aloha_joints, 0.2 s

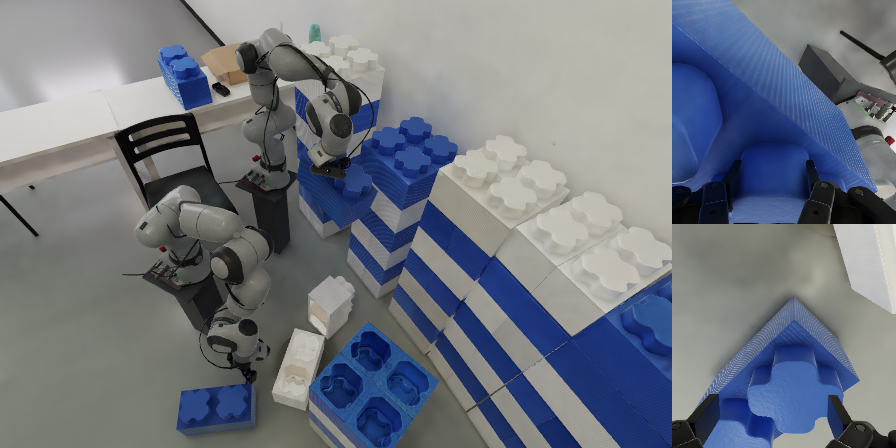R joints 3 72 -25 -126 -31 195 -55, 332 -513 287, -9 -26 -96, 98 -21 -3, 88. L joints -24 -8 -5 -112 10 76 40, 360 160 935, -31 38 -87, -91 -37 16, 54. Camera 830 -780 1866, -26 58 -77, 89 46 5
[-0.424, -0.131, -0.096, -1.947, 0.180, 1.333, 0.696, 0.61, 0.046, 1.260, -0.429, -2.206, -0.547, 3.409, -0.951, 0.99]

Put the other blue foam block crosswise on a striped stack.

[-0.411, -0.147, -0.083, -1.695, 0.245, 1.105, 0.853, 0.17, 0.004, 1.420, -0.425, -2.041, -0.538, 3.448, -0.954, 0.99]
